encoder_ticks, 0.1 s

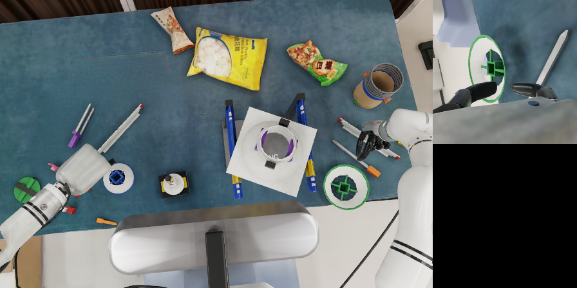R joints 61 -65 -12 -44 -26 -41 -3, 355 -440 65, -60 45 -66, 61 -27 -75, 19, tips 2 101 116, -13 120 146, -18 69 92, -34 75 80, -50 77 69. L joints -70 -47 40 -103 90 74 11, 372 268 201, 6 -3 -100, 60 -80 6, 39, tips -1 95 122, 17 129 147, 20 69 88, 37 74 78, 53 78 69. Camera 199 -6 1119, 22 -3 -97, -11 -99 0
2743,1304,1916,1545,1755,1580,2009,19,2,101,116,-13,120,146,-18,69,92,-34,75,80,-50,77,69,1251,1509,2506,871,3069,2890,2173,39,-1,95,122,17,129,147,20,69,88,37,74,78,53,78,69

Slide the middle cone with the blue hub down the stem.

2743,1304,1916,1546,1755,1579,2009,17,2,101,116,-13,120,146,-18,69,92,-34,75,80,-50,77,69,1309,1444,2459,822,2994,2893,2397,45,-1,95,122,17,129,147,20,69,88,37,74,78,53,78,69
